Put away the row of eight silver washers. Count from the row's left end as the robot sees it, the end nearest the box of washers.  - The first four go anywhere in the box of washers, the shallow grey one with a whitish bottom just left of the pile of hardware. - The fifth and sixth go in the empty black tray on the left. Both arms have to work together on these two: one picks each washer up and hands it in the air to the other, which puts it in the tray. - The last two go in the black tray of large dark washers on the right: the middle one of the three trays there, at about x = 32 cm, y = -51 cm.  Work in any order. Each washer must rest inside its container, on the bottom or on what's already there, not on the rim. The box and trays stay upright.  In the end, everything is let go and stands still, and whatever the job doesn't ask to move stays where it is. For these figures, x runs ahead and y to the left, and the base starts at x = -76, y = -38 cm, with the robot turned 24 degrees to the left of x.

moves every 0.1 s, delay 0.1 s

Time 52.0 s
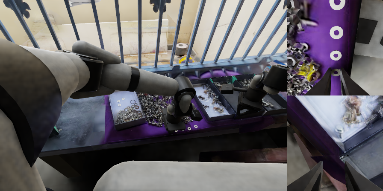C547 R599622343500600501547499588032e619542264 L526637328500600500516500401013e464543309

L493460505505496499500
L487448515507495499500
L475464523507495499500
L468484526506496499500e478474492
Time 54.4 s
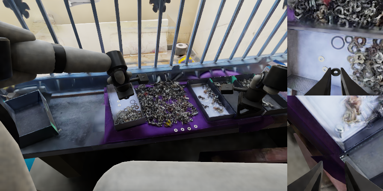C547 R599622343500600501547499588032e619542264 L477623365506596527537523410013e435527296

L491517509
L495513508
L496507509
L497503507
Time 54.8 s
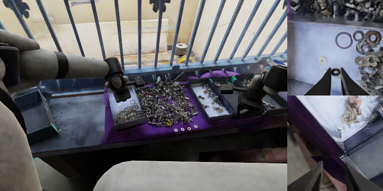C547 R599622343500600501547499588032e619542264 L473630367506596528538523410013e435531297

L500503505
L502503505
L502504504
L500504504
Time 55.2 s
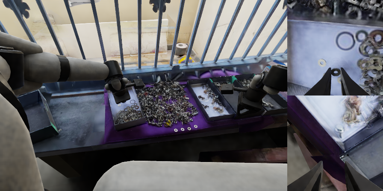C547 R599622343500600501547499588032e619542264 L473633367506596527538523410013e436533297

L500504505
L500502506
L501498506502499499514
L501496506502499499509
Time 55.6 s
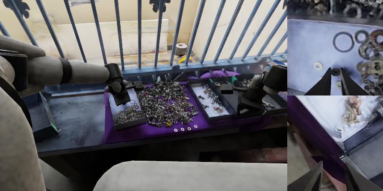C547 R599622343500600501547499588032e619542264 L473635367506596527538523410015e436535298

L500496504502499500505
L500497504
L499497504
L500497502
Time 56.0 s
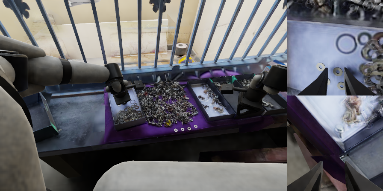C547 R599622343500600501547499588032e619542264 L473635368507596528538524411023e436535298

L500498501
L499499502
L500499502
hold
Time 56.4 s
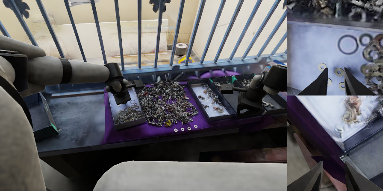C547 R599622343500600501547499588032e619543264 L473635369507595529539524411023e436535298

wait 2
R490501498500498500500 L499487500
R480501496500497500500 L500475499
R469501494500495500500 L497466498
R464500494500494500500 L490466496500499499500
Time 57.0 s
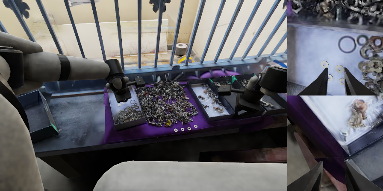C547 R595622341502600501544499590032e618543264 L474629369507595529538525411023e435532297

R461500494500493501500 L487467494
R475499497500496501500 L491481495
R475499498501497501500 L492489496499497495500
R470499496501496500500 L492495491498494491500
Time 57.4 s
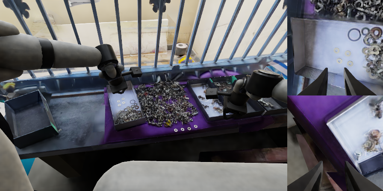C547 R583623339501600501538499592032e617546267 L471617369508595531540526412023e432524292

R459501492500493501500e491503514 L488495490498492489500
R472498497500495501500e493497512 L492496495499495493500
R476494503502496500500 L492497495500495493500
R472496502502496499500 L492498492500494490500
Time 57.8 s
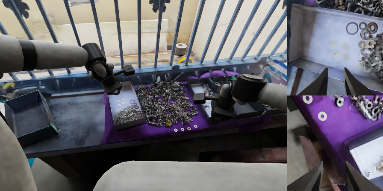C547 R571624336500600500531500595032e614548271 L467616366516594530550518415023e427523288

R461501494501494500500 L488497491499493489500
R472500496500496501500 L489499494499495494500
R474497499501496501500 L492499494499495493500
R469498497501495500500 L493498492500494490500
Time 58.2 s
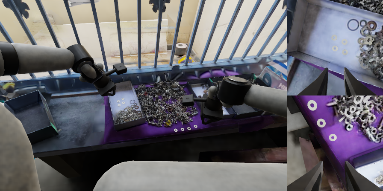C547 R560624335501600501526499597032e610550276 L463615363523592531558512420023e423522283

R460500492499493501500e483501521 L490498491499493489500
R474499496500496501500e488497516 L489500493499495493500
R476498502502496500500 L492499493499495492500
R470503498501495499500 L493498491499494489500
